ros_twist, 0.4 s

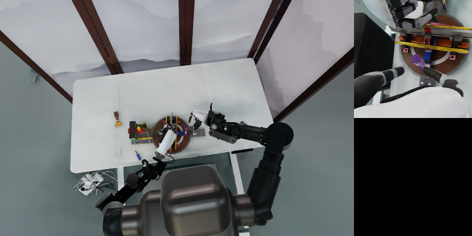R 408 -63 180, -27 55 -79, 96 11 -26, 27, tips -30 130 184, -36 173 192, -34 130 137, -57 133 135, -75 133 133. L 422 65 153, 87 22 -45, 30 -95 12, 26, tips 47 129 181, 54 170 190, 48 129 136, 70 130 131, 89 132 128. Camera 40 19 1244, 36 -2 -93, -8 -100 -2

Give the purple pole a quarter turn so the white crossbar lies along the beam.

right_twist: {linear: {x: -0.005, y: 0.006, z: -0.026}, angular: {x: -0.10, y: 0.01, z: -0.32}}
right_gripper: {position: 0.033}
right_thumb: {thumb_x: 0.000, thumb_y: 0.000, thumb_z: 0.000}
right_index: {index_x: 0.000, index_y: 0.000, index_z: 0.000}
right_middle: {middle_x: 0.000, middle_y: 0.000, middle_z: 0.000}
right_ring: {ring_x: 0.000, ring_y: 0.000, ring_z: 0.000}
right_little: {little_x: 0.000, little_y: 0.000, little_z: 0.000}
left_twist: {linear: {x: 0.001, y: 0.000, z: 0.002}, angular: {x: 0.00, y: 0.00, z: 0.00}}
left_gripper: {position: 0.030}
left_thumb: {thumb_x: 0.000, thumb_y: 0.000, thumb_z: 0.000}
left_index: {index_x: 0.000, index_y: 0.000, index_z: 0.000}
left_middle: {middle_x: 0.000, middle_y: 0.000, middle_z: 0.000}
left_ring: {ring_x: 0.000, ring_y: 0.000, ring_z: 0.000}
left_little: {little_x: 0.000, little_y: 0.000, little_z: 0.000}
